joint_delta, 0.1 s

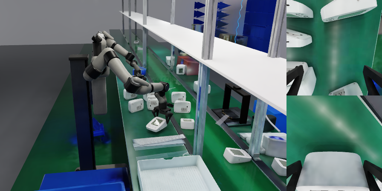R joints -44 39 -55 -96 56 82 2, 407 -174 53, -3 -5 -100, 68 -73 1, 90. L joints -79 87 -93 -127 14 23 -51, 287 241 172, 1 -20 -98, -100 -4 0, 90. Camera 73 -1745 820, 12 93 -34, 99 -13 0

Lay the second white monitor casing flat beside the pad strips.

R513505518527591495581490 L500500500500500500500501
